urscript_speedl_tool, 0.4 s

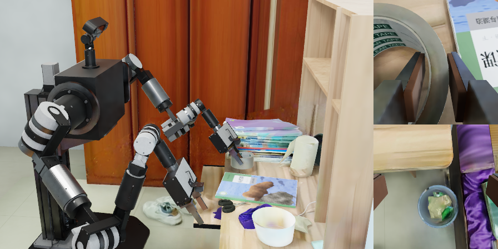R 45 716 1179, 51 85 -9, -17 0 -98, 74. L 228 786 1708, 59 77 -26, -40 0 -92, 16. Base. Camera 843, 0 34 94, 100 0 0

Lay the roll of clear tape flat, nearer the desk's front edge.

speedl(in_tool([0.000, 0.000, 0.000, 0.00, 0.00, 0.00]), a=5) # right
rq_move(0) # right
speedl(in_tool([-0.028, 0.010, 0.007, 0.00, 0.00, 0.01]), a=5) # left
rq_move(255) # left
set_base([0.000, 0.000, 0.000])
